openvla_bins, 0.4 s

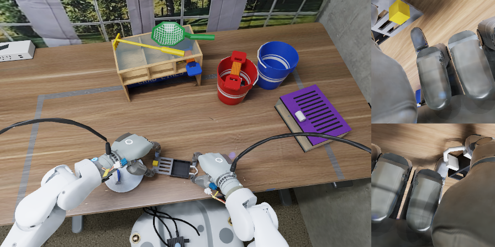R 28 157 778, -30 40 86, -15 87 -46, 26, tips -56 -144 233, -53 -180 234, -23 -143 136, -2 -144 133, 17 -150 125. L -101 125 755, 18 49 86, 17 -87 46, 39, tips -81 138 220, -80 188 221, -45 148 126, -24 151 123, -4 157 116. Camera 772, -1 -47 -89

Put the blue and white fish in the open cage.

128 128 128 128 128 128 0 128 128 128 128 128 128 128 128 128 128 128 128 128 128 128 106 132 123 141 130 178 111 128 128 128 128 128 128 128 128 128 128 128 128 128 128 128
